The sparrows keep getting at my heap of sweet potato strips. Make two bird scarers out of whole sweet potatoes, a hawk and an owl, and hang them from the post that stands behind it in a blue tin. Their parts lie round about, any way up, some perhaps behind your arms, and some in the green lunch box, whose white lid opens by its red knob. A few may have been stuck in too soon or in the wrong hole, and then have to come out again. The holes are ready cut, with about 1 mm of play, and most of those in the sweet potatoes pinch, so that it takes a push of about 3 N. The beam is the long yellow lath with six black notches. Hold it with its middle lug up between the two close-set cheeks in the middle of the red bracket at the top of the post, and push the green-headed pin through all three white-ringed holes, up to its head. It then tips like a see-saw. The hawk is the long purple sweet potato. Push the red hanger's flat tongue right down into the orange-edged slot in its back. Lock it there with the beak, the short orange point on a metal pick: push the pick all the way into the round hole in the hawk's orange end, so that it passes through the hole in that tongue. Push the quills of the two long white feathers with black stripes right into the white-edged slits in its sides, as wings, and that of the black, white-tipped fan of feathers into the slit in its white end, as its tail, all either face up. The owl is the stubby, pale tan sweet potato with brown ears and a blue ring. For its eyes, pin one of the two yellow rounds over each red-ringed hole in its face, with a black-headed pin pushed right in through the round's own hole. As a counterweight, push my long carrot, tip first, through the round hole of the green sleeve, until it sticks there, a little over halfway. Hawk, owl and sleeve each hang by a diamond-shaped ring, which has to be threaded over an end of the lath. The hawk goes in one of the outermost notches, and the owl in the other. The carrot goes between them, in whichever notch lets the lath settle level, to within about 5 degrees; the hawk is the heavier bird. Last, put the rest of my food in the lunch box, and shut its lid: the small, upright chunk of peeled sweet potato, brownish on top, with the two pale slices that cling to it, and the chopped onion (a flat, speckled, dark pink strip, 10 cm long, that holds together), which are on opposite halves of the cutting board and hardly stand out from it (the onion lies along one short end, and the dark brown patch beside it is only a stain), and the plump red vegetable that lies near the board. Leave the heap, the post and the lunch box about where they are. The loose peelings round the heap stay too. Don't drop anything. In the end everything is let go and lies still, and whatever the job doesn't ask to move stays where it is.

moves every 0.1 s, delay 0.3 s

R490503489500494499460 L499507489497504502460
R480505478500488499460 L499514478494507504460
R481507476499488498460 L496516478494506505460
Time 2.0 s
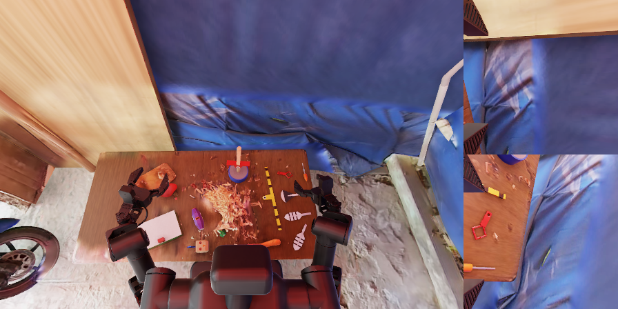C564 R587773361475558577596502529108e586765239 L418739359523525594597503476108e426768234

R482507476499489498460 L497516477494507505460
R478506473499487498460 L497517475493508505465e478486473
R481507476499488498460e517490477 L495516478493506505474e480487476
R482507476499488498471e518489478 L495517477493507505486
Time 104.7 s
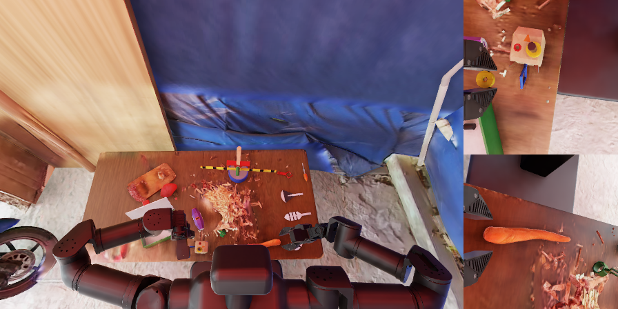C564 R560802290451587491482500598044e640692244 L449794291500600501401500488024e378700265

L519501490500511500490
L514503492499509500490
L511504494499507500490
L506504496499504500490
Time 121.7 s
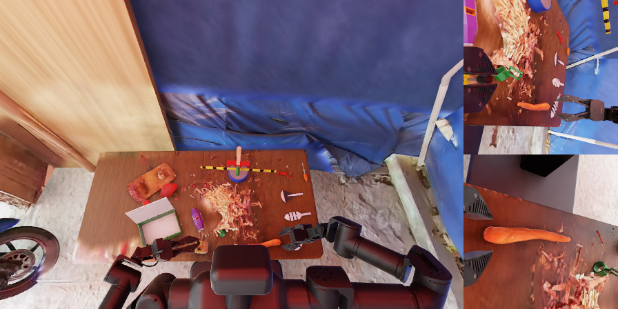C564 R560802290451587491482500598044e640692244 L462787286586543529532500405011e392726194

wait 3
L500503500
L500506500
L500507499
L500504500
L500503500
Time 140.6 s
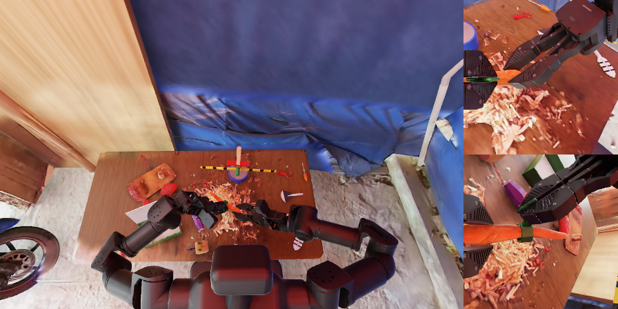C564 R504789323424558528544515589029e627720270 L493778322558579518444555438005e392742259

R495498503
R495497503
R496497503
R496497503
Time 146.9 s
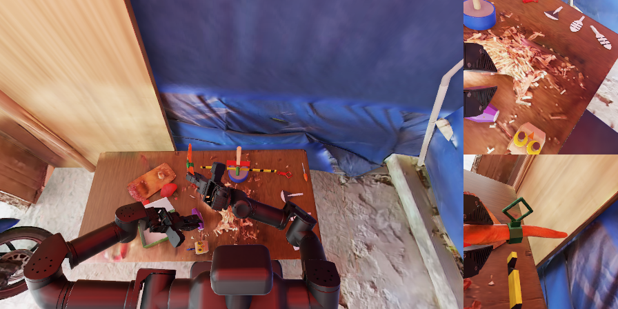C564 R451762359440554559574565515029e567746292 L463778306558579519444556439019e375679249

R506506496497503501490
R507503498
R507501498
R507501499500501501490
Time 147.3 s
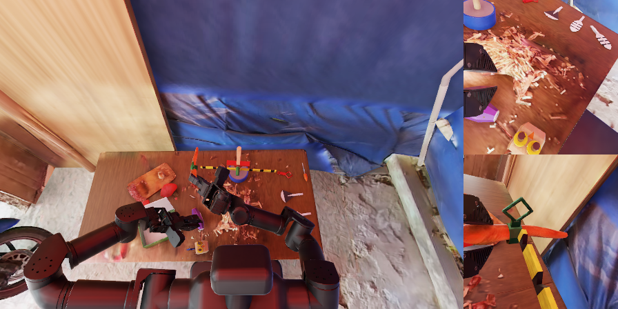C564 R454766358444556561571570501029e567750288 L463778306558579519444556439019e375679249

R507501499
R506501499499501501490e509496504
R506500500e509494506
R503499499
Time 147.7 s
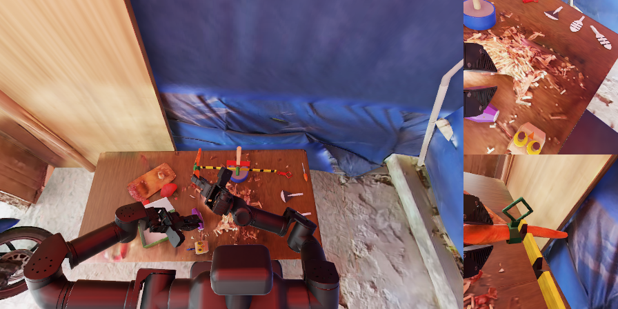C564 R457767357445556562571571499029e569750288 L463778306558579519444556439019e375679249

hold
R499500498
hold
hold
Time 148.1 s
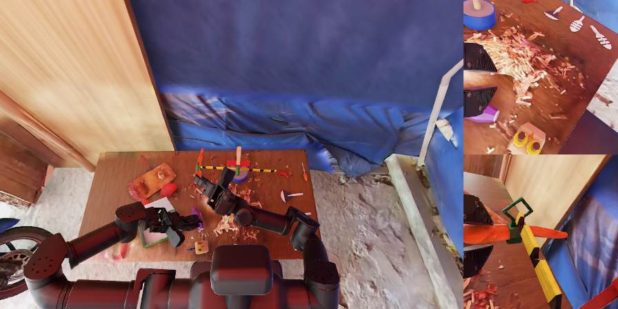C564 R459767358445556562570571498029e572749288 L463778306558579519444556439019e375679249

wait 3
R507499499499500501490
R514499498498500501490
R520500500
R521500500
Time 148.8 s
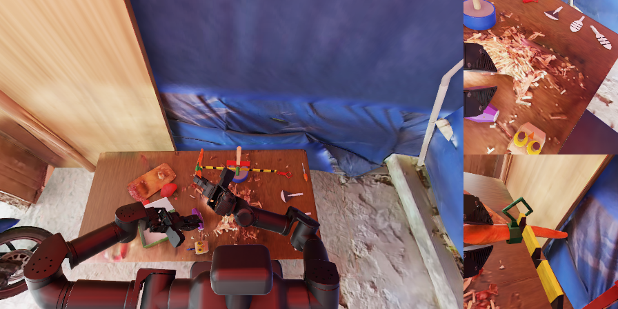C564 R459767357444556561570571498029e573749288 L463778306558579519444556439019e375679249

R522500500
R522500501
R520499501
R517500501
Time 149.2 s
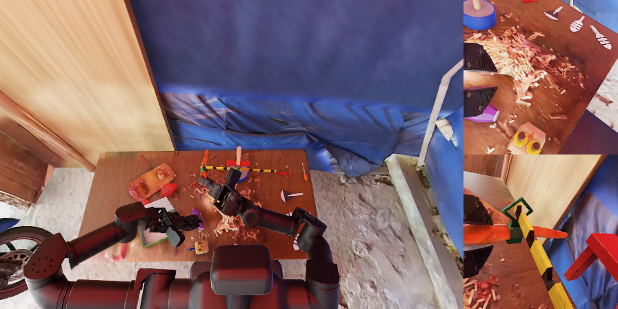C564 R466767356444557560570572497029e579749287 L463778306558579519444556439019e375679249

R513500500
R508500500
R507499501
R507499501
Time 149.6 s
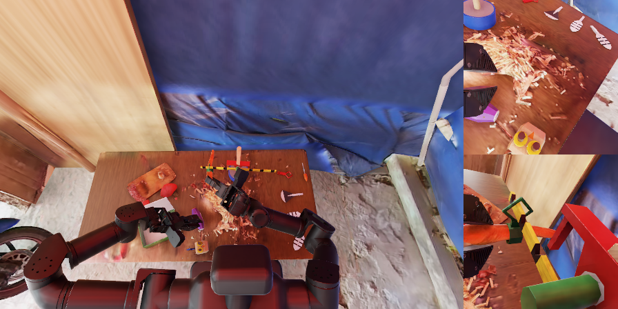C564 R473767356444557560570572497029e586748285 L463778306558579519444556439019e375679249

R509500501
R508500500
R508500501
R507500501
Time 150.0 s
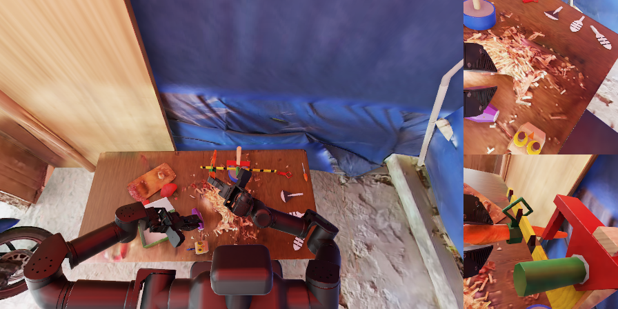C564 R476767356444557560570572497029e589748284 L463778306558579519444556439019e375679249

R504500501
hold
hold
hold
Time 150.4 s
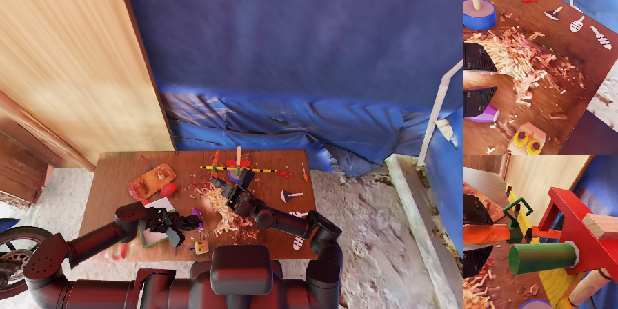C564 R479767355444557561570572497029e591747284 L463778306558579519444556439019e375679249

R503505500500499498490
R505512500501499496490
R506516502
R505518501
R504513500
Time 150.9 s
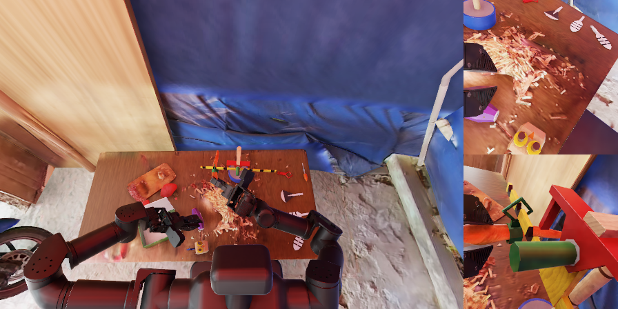C564 R479768355445557560571571498029e592747283 L463778306558579519444556439019e375679249

R505511499
R505509500
R507511500
R504508500
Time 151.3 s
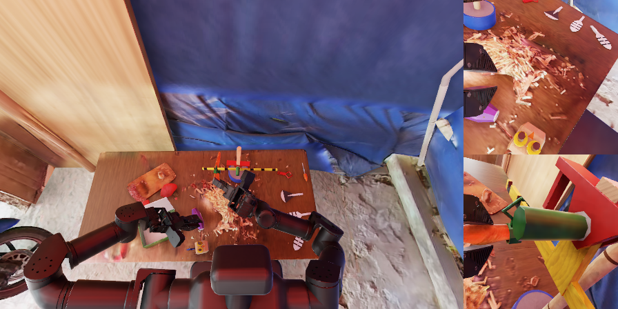C564 R481773356445558560572570498029e593748282 L463778306558579519444556439019e375679249

R504507500
R504506500
R506508500500501500490
R505508500e502504494
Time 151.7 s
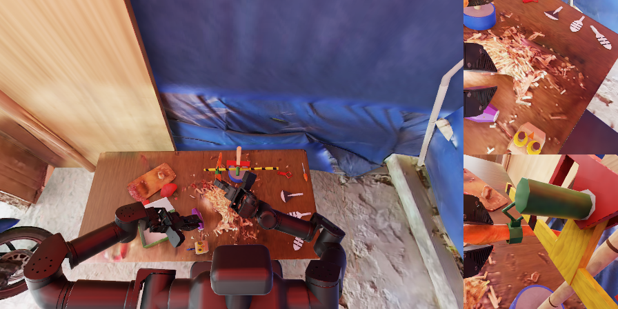C564 R482776356445558560572570498029e594748281 L463778306558579519444556439019e375679249

R505508499
R503504501
R502501501
hold
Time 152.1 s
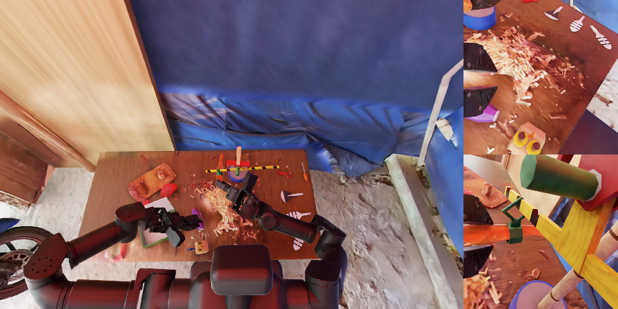C564 R484778355445558561572570498029e595748279 L463778306558579519444556439019e375679249

hold
R501500501500501500518
R501500501500501500518
R500500501500500500516
R499500500500500500507
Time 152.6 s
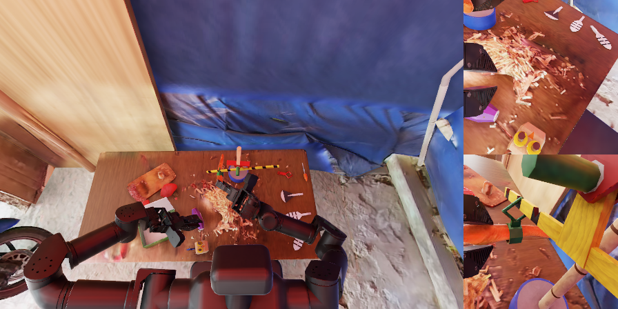C564 R485779355446558561572570498029e596749279 L463778306558579519444556439019e375679249

hold
hold
hold
hold
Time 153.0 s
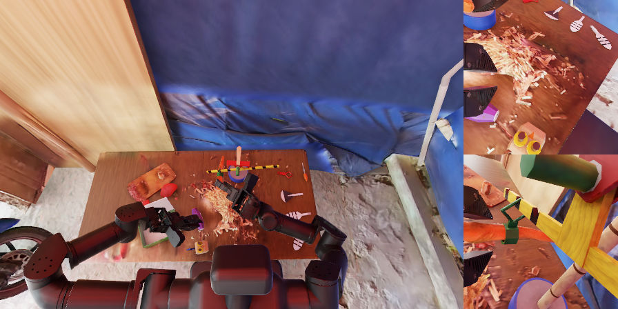C564 R485779356446558561572570498045e596749279 L463778306558579519444556439019e375680249

R510492492500499499500 L499505501500501505540
R519484484 L498510502501502510540
R516487488 L503506500501502506532
R520492494501496498500 L503505499500502505513
R530493496501492496500 L499509501500503509500
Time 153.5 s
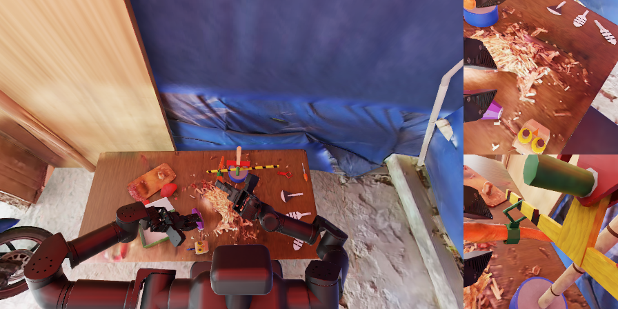C564 R487777354446558561572569498045e598748278 L462779307554582519441553439037e375681249

R530492502502494496500 L502507501501503507500
R530493504503494496500 L504505500501502505500
R532495502502491496500e530475492 L501506500500502506500
R541495507503490494500 L501507500500502507500
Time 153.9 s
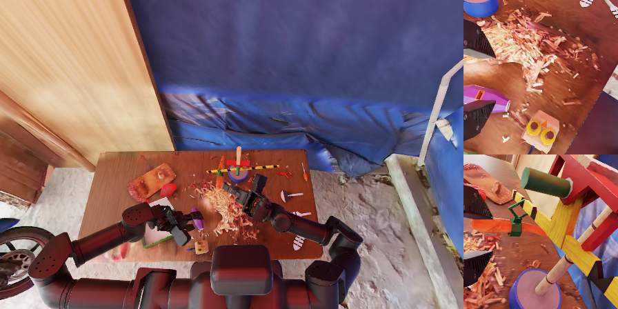C564 R496773350444560557574567503045e608741276 L461782307545588519433546442059e374687251

R527496506502494496500 L501505500500501504500
R528497507502495496500 L502505498500502505500
R530496503502491495500 L500507499500502507500
R542496509503490493500 L501508499500503507500
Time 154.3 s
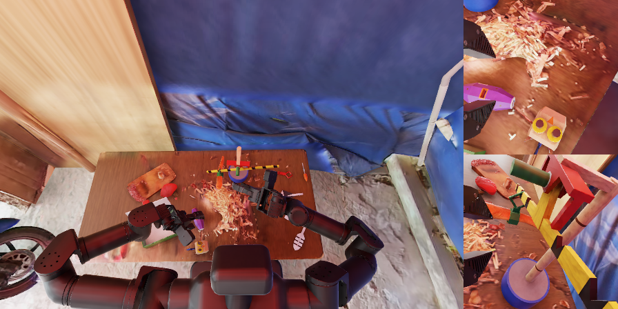C564 R507771350440561552577562515045e620731273 L461785308537591519428541444059e375689255

R527496507502494496500 L501506498500502504500
R528496507502494496500 L500506498500502505500
R531496503502490495500 L499507499500502507500
R542495510504491493500 L500508500500503508500
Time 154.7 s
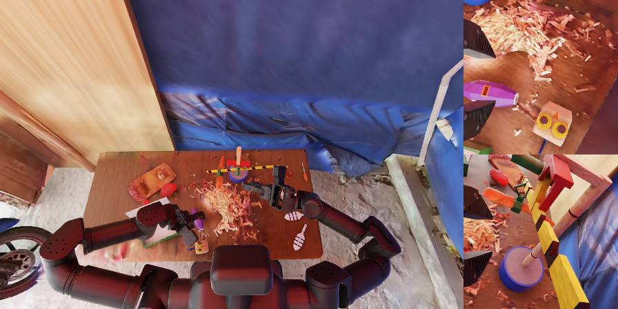C564 R519770351438564546578557526045e627721271 L461787309530594519423535447059e378683263

R527496508503495496500 L501505498500502504500
R526498507502494496500 L501506498500502505500
R531499505502489495500 L499508499500502508500
R535497510503490494500 L500508499500502508500
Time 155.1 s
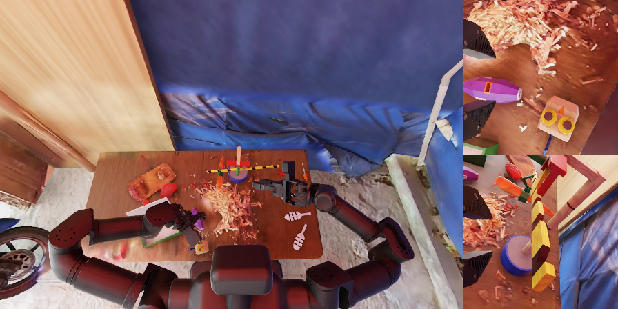C564 R530769352437567540578551537045e631714269 L460790310522596520419529449059e382680271

R534497510504489493500 L500509499500503508500
R535499509504486492500 L499511499500503510500
R526499509502492495500e498500503 L500508498500502507500
R522499510503491495500e497502505 L501509498500503507500
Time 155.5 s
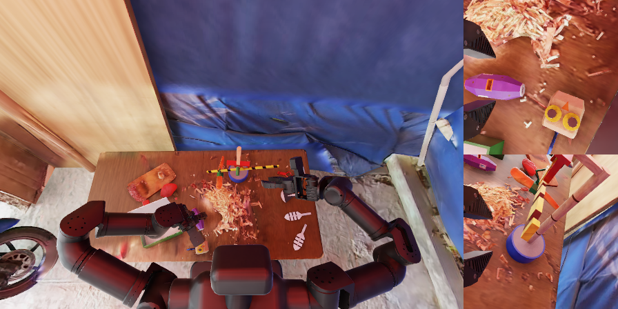C564 R541769353436570532574544550045e632710268 L459792311512597521415521452059e387677278

R524503507503486494500 L499511500500503510500
R531503511504484492500 L499512501501504512500
R531504510504484491500 L499512500501504512500
R529506509503484491500 L500508499500502507500
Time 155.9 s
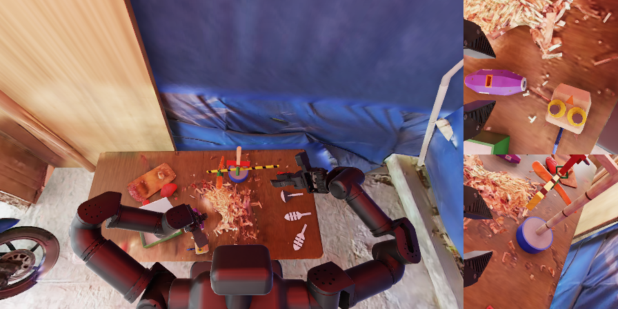C564 R552770356438574524568536564045e631709270 L458796311501598522411511455059e396676288

R529506509503484492500 L501504498
R526507509504484492500
R526509509504484491500
R522510509503483492500
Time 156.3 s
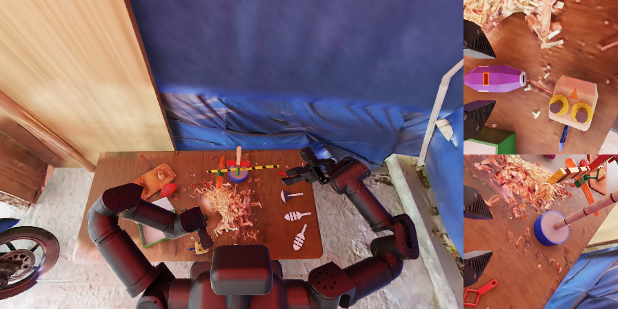C564 R565771359443581514554524581045e630707273 L458799312490597524409500458059e406677297

R521510510503484492500
R520511510503484491500
R519512510504484491500
R518512510504484492500
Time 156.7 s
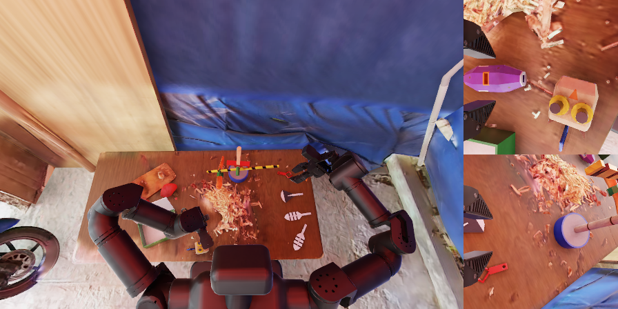C564 R575774363451587505535514593045e629707277 L458799312489597524409500458059e406678297

R519512509503484492500
R516512510502485492500
R512512510503486493500
R507513510503486493500
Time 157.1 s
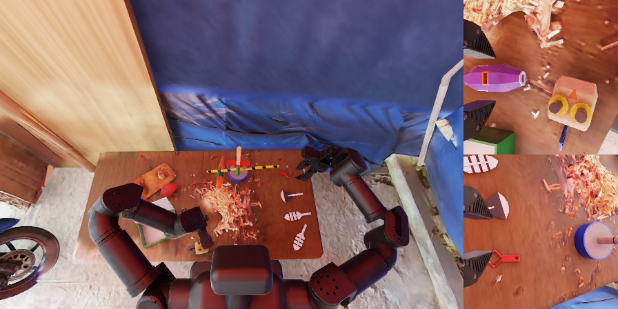C564 R583779367461592500512505599045e626707281 L458799312489597524409500458059e406678297

R506514509502486493500
R500516510503486493500
R498518511503485492500
R495521512503484492500
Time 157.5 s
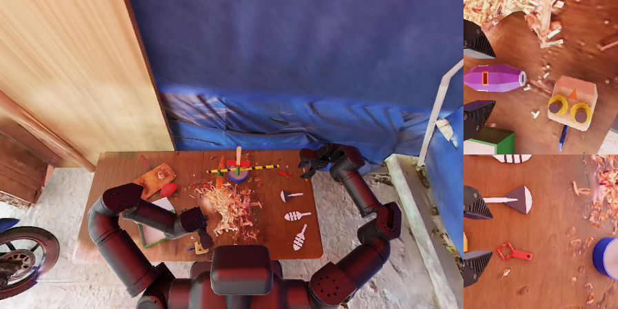C564 R588783370472596497491501600045e621709286 L458799311489597524409500458059e406678297

R494522513503483492500
R497514507502491495500
R496511506502492496500
R498512508502490494500
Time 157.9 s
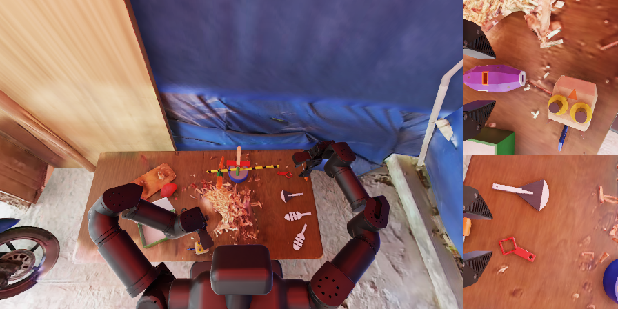C564 R587791375484599496469499595045e614711293 L458799311489597524409500458059e406678297

R495514508502489494500
R497508505501494497500
R500506503501496498500
R500507504501495497500
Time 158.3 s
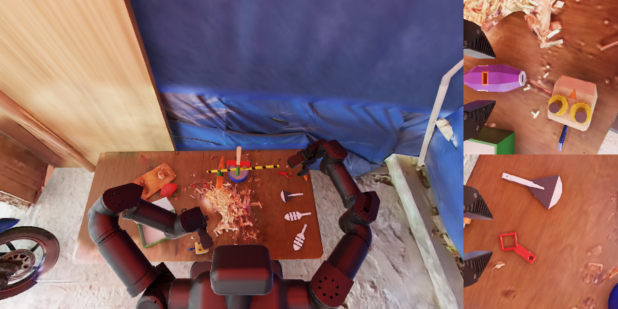C564 R586796379492600497455499590045e608712297 L458799311489597524409500458059e406678297

R498507503501495497500
R498506504501496498500
R500506503501496498500
R499506503500495497500
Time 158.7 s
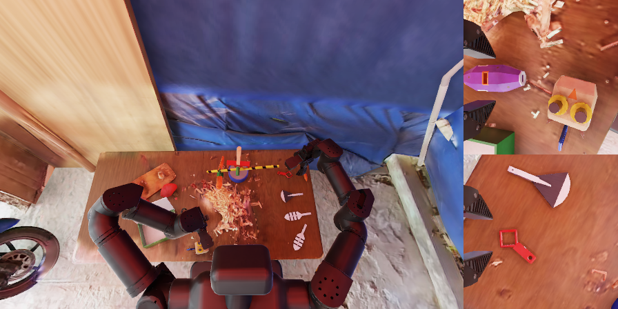C564 R585799380496600499449499586045e604713300 L458799311489597524409500458059e406678297

R499506503500495497500
R499503503
hold
hold
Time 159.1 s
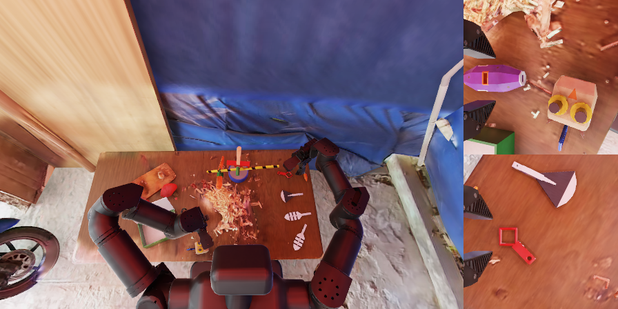C564 R584801382499600499443500582045e601713302 L458799311489597524409500458059e406678297

hold
hold
R497509498 L501510499
R495516496501501500500 L502518498
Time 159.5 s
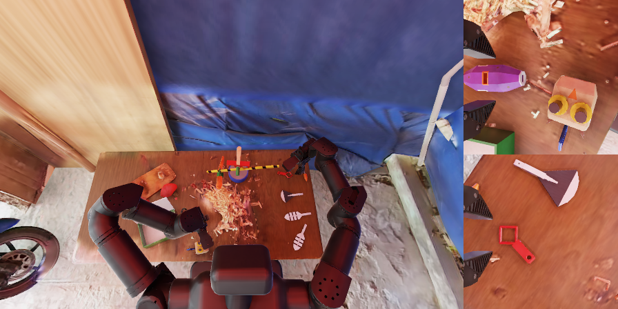C564 R584801382500600500442500581045e599713303 L458799311489597524409500458059e406678297

R495519494 L502521498
R498513494 L501515499499500501500
R500510497 L499512500
R500509498 L499510502
R500509498 L499509503
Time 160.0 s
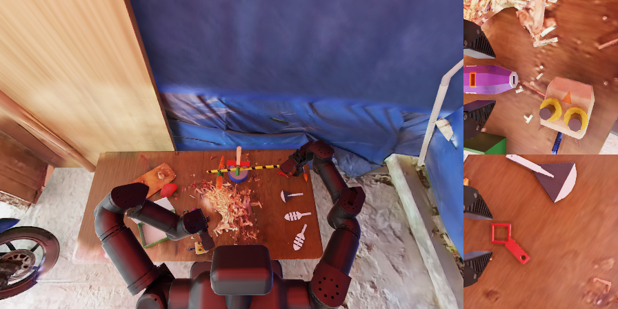C564 R582806381500600501443499582045e600715302 L459805311489597523409500458059e408682300

R499508498 L499508503
R499507499 L499508502
R500507499 L499508502
R500507499 L498507502
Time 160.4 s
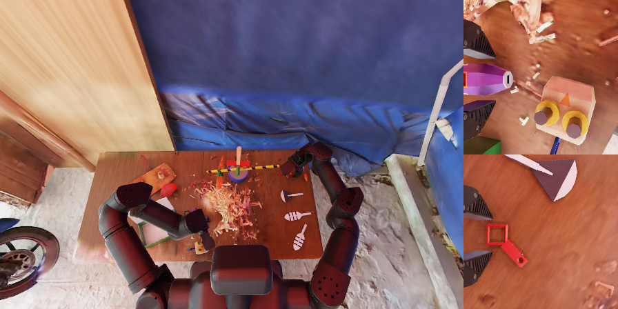C564 R582809381500600501443499582045e599716302 L459809311489597523409499458059e410685301

R500505498 L499505502
R500503498 L499503501
L499501502
R502501499
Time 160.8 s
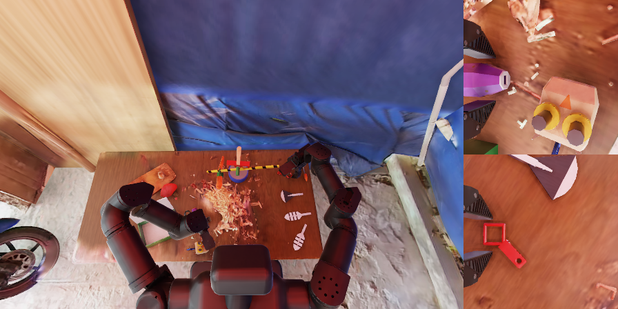C564 R582812381500600501443499582045e597717302 L458812311489597523409499458059e411686302

hold
hold
hold
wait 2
R500501500
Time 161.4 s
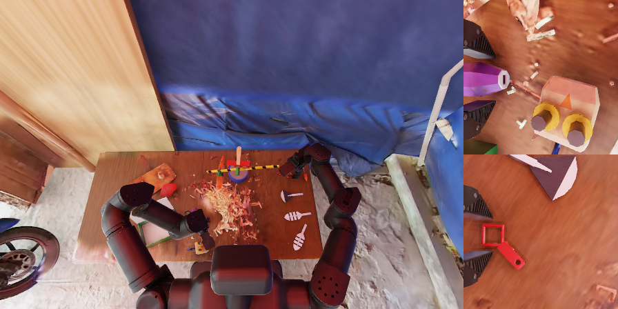C564 R582812381500600500443500582045e597717302 L458812312488597523409499458059e411687302

R500502501
R500503500
R498503500
R498503500
R498503500
R499503500
R499503500
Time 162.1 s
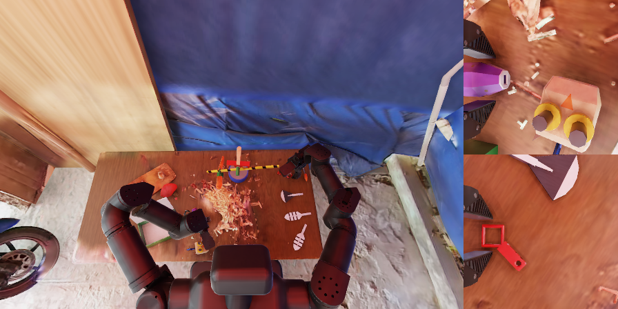C564 R582813381500600501443500582045e597718302 L458812312489597523409499458059e411687302

R499503500
R500500500
hold
R500499500
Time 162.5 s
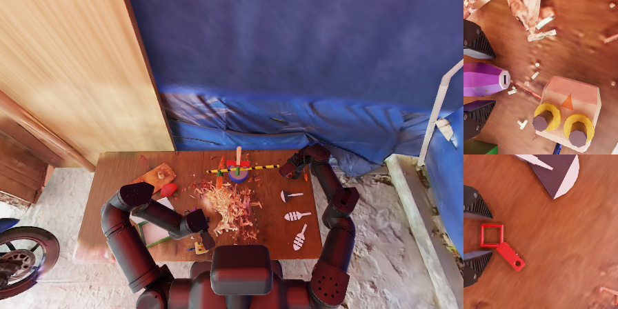C564 R582814381500600500443500582045e596718303 L458812312489597523409499458059e411687302

hold
R500498500500500500460 L500500500500500500460
R500498500500500500460 L500500500500500500460
R499499500500500500463 L500500500500500500460
R499499500500500500469 L500500500500500500460
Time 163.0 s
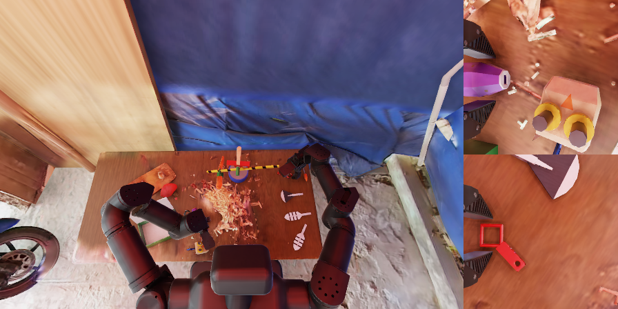C564 R582814381500600500443500582042e596718303 L458812312489597523409499458055e411687302

R500499500500500500469 L500500500500500500460
R500500500500500500469 L500500500500500500460
hold
hold
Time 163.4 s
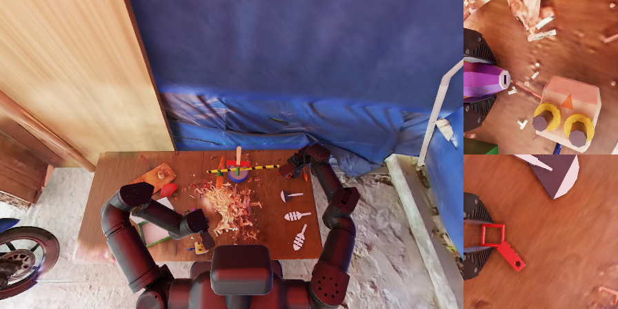C564 R582813381500600501443500582032e597718302 L458812312489597523409499458044e410686302

R499486499 L500488500
R498473497501499501490 L500476501501500499490
R492468490504493503490 L499477507504501497490
R488471481505489504490 L497484511506502496490
R491483485503492502490 L496492506504501497490
R491485483504491502490 L496494509506502496490
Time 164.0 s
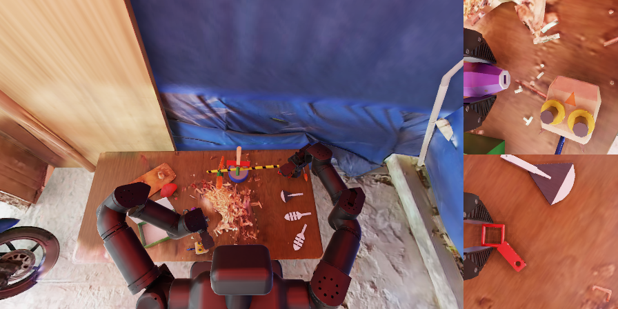C564 R582808379500600501441499581032e602716300 L458807313490596524409501458044e408683300

R486483477505487504490 L495494514508503493490
R489484478505489504490 L493494512507502494490
R489484478505489503490 L492494514508502494490
R486482474506487503490 L493494517510503493490
